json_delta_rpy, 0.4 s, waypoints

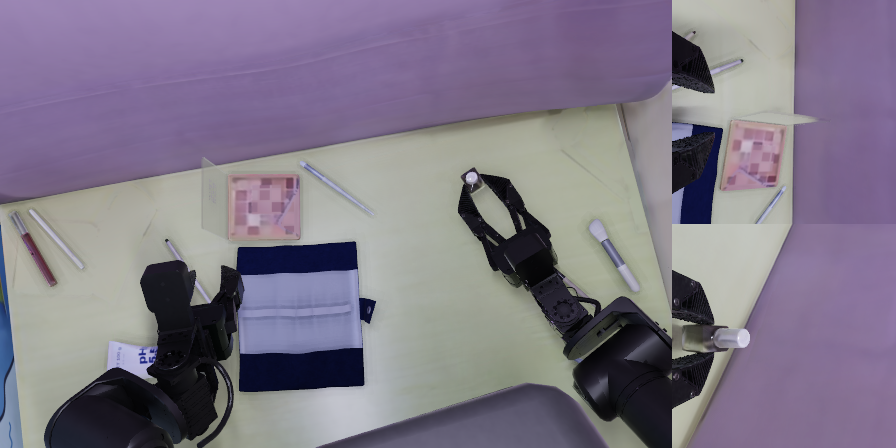R 382 -238 67, 90 17 -40, 29 -92 25, 26. L 338 173 123, 62 -10 -78, -9 -99 6, 38. Camera 177 30 1127, 18 -5 -98, -24 -97 0

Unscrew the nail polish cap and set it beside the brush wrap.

{"right": {"position": {"x": -23.8, "y": 156.6, "z": 10.9}, "rotation": {"roll": -12.6, "pitch": -2.0, "yaw": 21.4}, "grip": 0.00}, "left": {"position": {"x": -12.6, "y": -144.7, "z": 24.4}, "rotation": {"roll": -4.3, "pitch": 8.6, "yaw": -19.4}, "grip": 0.41}}
